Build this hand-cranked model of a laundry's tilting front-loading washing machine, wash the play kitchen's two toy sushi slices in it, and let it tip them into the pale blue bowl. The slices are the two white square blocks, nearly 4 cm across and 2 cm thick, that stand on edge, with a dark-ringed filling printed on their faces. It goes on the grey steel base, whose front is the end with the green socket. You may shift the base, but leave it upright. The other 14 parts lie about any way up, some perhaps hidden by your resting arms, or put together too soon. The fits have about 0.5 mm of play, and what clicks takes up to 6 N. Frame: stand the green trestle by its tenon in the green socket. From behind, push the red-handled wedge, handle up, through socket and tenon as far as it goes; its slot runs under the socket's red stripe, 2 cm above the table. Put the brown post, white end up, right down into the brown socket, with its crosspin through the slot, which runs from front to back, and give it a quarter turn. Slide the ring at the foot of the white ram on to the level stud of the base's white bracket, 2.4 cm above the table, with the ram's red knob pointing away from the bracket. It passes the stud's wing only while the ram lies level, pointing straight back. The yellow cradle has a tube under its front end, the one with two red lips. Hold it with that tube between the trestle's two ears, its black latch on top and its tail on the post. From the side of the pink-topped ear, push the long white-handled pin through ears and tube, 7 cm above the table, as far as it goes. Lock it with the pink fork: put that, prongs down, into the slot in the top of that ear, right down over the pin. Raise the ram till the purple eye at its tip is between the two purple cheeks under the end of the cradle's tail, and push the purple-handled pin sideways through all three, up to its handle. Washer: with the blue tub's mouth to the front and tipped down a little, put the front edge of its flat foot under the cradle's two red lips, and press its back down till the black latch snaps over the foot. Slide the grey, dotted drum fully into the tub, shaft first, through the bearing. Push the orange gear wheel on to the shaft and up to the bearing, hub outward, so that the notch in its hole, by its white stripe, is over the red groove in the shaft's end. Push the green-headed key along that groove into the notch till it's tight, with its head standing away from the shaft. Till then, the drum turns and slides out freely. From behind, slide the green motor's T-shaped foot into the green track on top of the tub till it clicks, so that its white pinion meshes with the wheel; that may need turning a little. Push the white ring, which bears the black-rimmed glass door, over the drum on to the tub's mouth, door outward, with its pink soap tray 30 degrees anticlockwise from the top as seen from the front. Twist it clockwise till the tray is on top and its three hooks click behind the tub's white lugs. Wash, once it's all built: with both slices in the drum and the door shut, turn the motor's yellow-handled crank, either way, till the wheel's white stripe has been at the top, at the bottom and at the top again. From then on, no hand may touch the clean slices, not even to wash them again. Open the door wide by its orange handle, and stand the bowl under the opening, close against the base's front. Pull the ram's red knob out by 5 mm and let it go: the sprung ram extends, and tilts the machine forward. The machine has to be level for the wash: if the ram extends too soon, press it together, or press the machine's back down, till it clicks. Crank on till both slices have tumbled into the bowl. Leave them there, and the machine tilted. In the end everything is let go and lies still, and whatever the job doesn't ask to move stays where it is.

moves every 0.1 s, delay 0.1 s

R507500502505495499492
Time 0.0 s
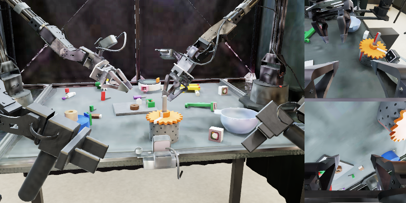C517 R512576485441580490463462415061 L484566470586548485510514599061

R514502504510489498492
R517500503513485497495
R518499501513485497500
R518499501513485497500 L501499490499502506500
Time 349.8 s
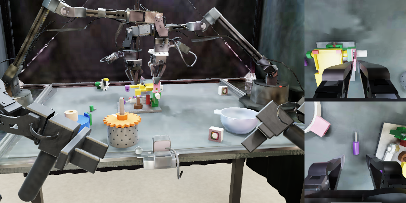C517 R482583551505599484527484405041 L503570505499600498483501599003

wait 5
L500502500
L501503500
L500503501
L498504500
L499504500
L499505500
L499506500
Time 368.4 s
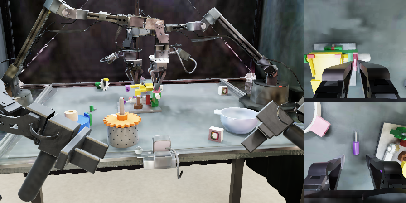C517 R482583551505599484527484405041 L503576506499600499483501598003

L499502501
L499503500
L499503500
L499502501
L499503500
L499502501
L499503500
L499503500
L499503500
L499503500
L499503500
L499503500
L499503500
L499502500
L499503500
L499503500
L499503500
L500501501500500500514
L501500501500500500514
L501498501500500500510
L501495501
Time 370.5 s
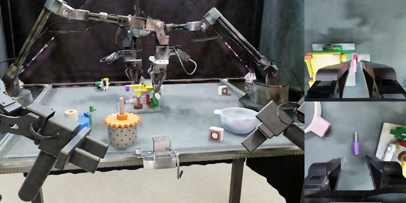C517 R482583551505599484527484405041 L503577505498600498483502599016

L501495502
L502495502
L502495502
L502495502
L502495502
L502495502
L501496502
L502496502
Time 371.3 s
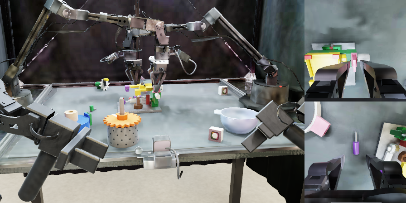C517 R482583551505599484527484405041 L502577505497600498483501599016

L502497502
L502496502
L502496502
L502496502
L502496502
L502496501
L501497501
L501498501
hold
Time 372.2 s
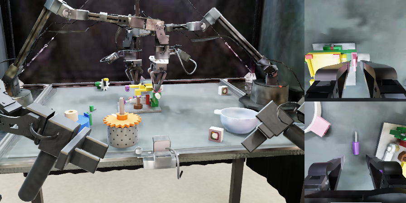C517 R482583551505599484527484405041 L503577505498600498483501598016

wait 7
R501507499 L498488499
R502513498 L495476499
R502515498 L483473495500498499500
R502514497 L471474492499497498500
R502510498 L468483491499497499500
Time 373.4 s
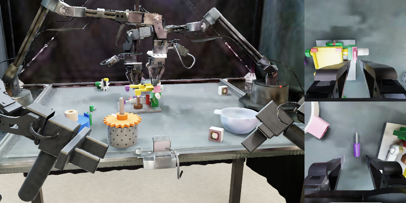C517 R482587551504599485527484405041 L499569505499600498482501598016

R502510497 L464491490498496501500
R502511497 L460494488498496501500
R502511496 L459495488498496501500
R501512496 L458496487498496501500
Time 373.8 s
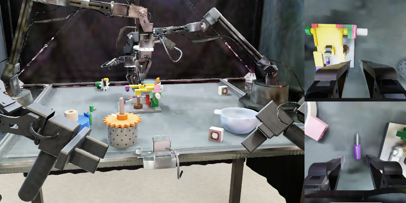C517 R482589551504599485526484405041 L488566502500600497478503598016

R501512496 L456497487497496502500
R502513497 L459498487497496502500
R503514496 L458499488497494502500
R503515497 L456501489496493502500
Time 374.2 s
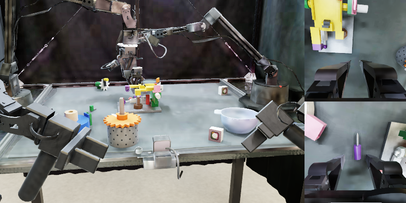C517 R482591551503599485527485405041 L475563499501600494474506596016

R503514496 L462502491496493502500
R503514496 L463504495495490503500
R503514496 L461504497493486503500
R503512497 L462505500491483503500
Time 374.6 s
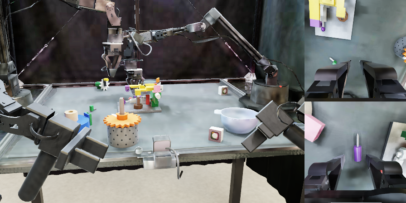C517 R482592550503599485527485405041 L463561496502599490465510593016

R502510497 L466506502490482503500
R502508497 L472508503490482503500
R502509497 L476508504490482503500
R502508497 L478509504489482504500
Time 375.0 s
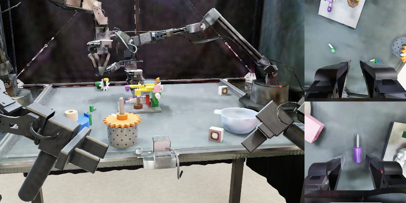C517 R482593550503599485527485405041 L453561498506598480447520582016

R502507497 L479509504489482504500
R501505497 L480509504489482503500
R501505498 L481509504489482503500
R502505499 L481509504488481503500
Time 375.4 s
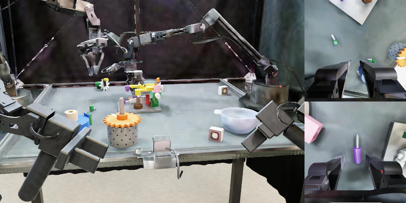C517 R482594550504599485527484405041 L447561501511595472431528567016

R502505499 L481509504488482504500
R502505499 L481509504488482504500
R502505499 L482509503488482504500
R501504499 L482509503488482503500
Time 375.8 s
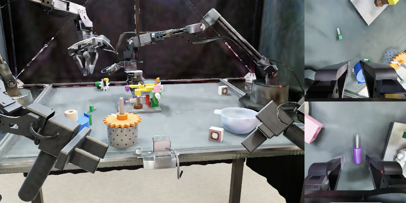C517 R482594550504599485527484405041 L442562504519591464417535544016

R501504499 L482509502487482503500
R501502499 L482508502487482503500
L482508502487482503500
L483508502487483503500
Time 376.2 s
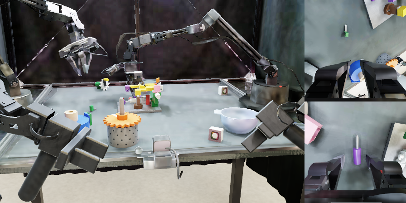C517 R482595550504599485527484405041 L437562508528587459410539521016

L484508502487483503500
L488508498490489503500
L490508497491491503500
L491508497491491502500
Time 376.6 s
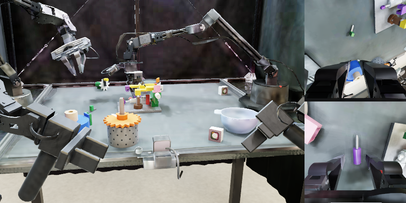C517 R482595550504599485527484405041 L433562510534584458408540506016

L490507498490490502500
L490507498490490502500
L492507497490491502500
L494507495492494502500
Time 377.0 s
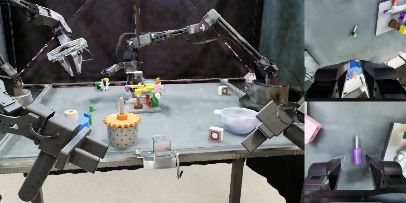C517 R482595550505599485527484405041 L430562511539581457409540493016

L495506495493495502500
L495507495492495502500
L496507495493496502500
L497506494494498502500
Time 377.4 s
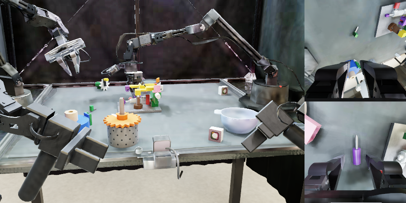C517 R483595550505599484527484405041 L429563512542580457409540486016

L498506493494499502500
L498506492494499502500
L498507493494499502500
L499507493494499502500
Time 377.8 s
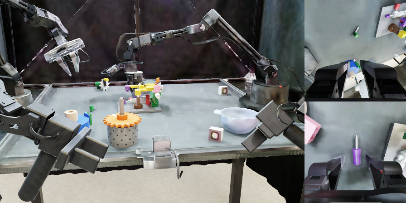C517 R483595550505599484527484405041 L429563512542580456409539485016

L499506493494499502500
L499506493495500502500
L499507493495500502500
L499506493495500502500
L499506493495500502500
L499506493495500502500
L499506493495500502500
L499507493495500502500
L499506494495499502500
L500503496497500501500
L500503497
L500502497
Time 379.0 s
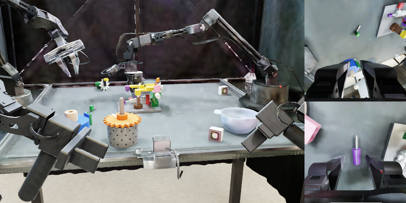C517 R483595550505599484527484405041 L429564511541579455409538484016

L500502496
L500502497
L500502497
L499503497
L500502497
L500502497
L500502497
L500502497
R500500501500500500460 L500502497
R500501500500500500460 L500502497
R500500499500500500474 L500502497
R500500499500500500487 L500502497
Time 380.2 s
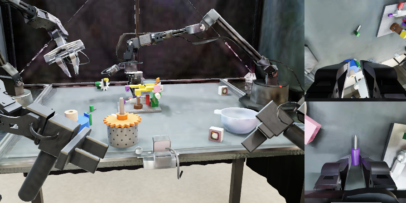C517 R483595549505599484527484405014 L429564511541579455409538484016

R500501499500500500487 L500502497
R500501500500500500487 L500501498
hold
hold
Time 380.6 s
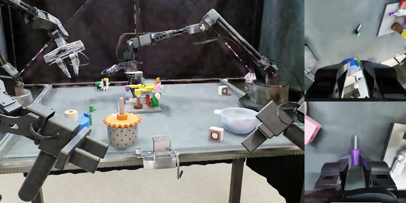C517 R483595549505599484527484405014 L429564511541579454409538484016

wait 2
R500487501 L500500500500499500511
R500475500 L500500500500500500511
R498461499501498501490 L500500501500500500506
R495450497502497503490
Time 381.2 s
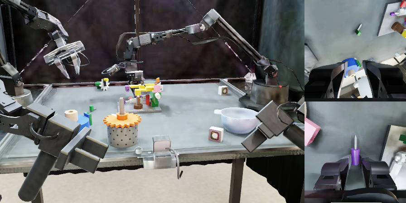C517 R484593549507598484527482405014 L428564510541578453409537483026

R494450497502496504490
R493452490502490506490
R492453483502484507490
R492456479503481507490
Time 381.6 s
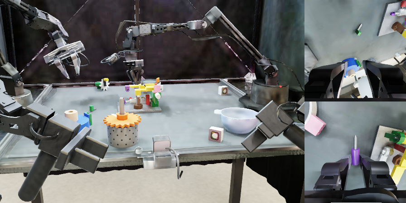C517 R483581548507599485535483408014 L428564510540578453409537483026

R492460476503480507490
R493464477503480507490
R494465478503480506490
R494467479503481506490
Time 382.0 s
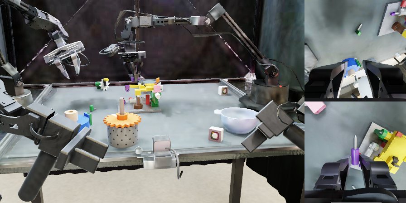C517 R481572540505599488558487419014 L428564510540578453409537483026

R494469479503481507490
R493472478503480507490
R493474478503480507490
R495479478502480506490 L507504509
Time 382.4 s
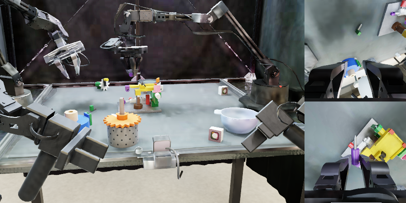C517 R480566531503600492578492438014 L428564510540578453409537483027

R496482478502480506490 L514509519499501500500
R496485480502482506490 L521512528499502500500
R497488482502484505490 L524513531500502500500
R497489485502487504490 L522511527500502500500
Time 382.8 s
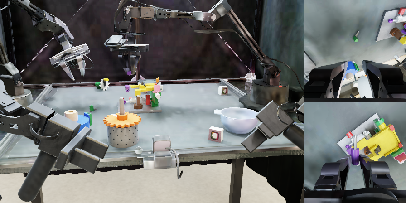C517 R478563525500600493590497456014 L433568517539578451408535483027

R498492485503487504490 L525512526500502500500
R497493483503486505490 L528513526500503500500
R497493484502487505490 L525511522
R497495484502487504490 L528511519500502500500
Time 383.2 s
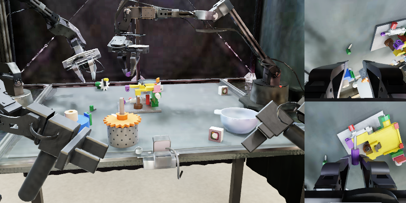C517 R477564520498600495596501472014 L441573526537577449407534484027

R497496483502485505490 L531512519
R498496486502488504490 L526509514
R498496484502487504490 L528509511
R498498484502485504490 L532510511502498498500
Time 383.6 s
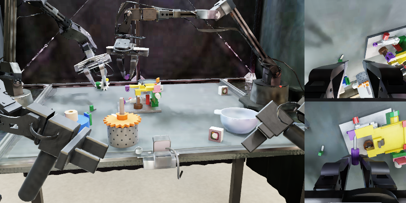C517 R477565515495600496599504488014 L450578531535577447407533486027

R497499484502486505490 L536510508503498498500
R497499484502487505490 L536510506503498498500
R498497487502490504490 L534508504503498497500
R498496489502491503490 L531506503503498497500
